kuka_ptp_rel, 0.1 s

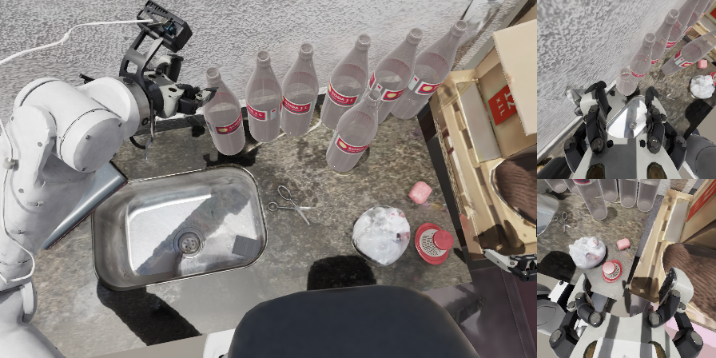R joints -125 -62 168 -131 4 -38 80, 252 -445 344, 76 31 -57, 39 -92 1, 120. L joints 1 -45 -39 -97 8 7 -71, 545 120 505, 59 -50 -64, -65 -76 0, 63. Camera 190 30 1053, 30 -3 -95, -10 -99 0

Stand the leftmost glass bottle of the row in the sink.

L: PTP_REL {A1 0.06, A2 -0.21, A3 0.18, A4 0.19, A5 0.06, A6 -0.04, A7 0.12}
L: GRIP(63.9)
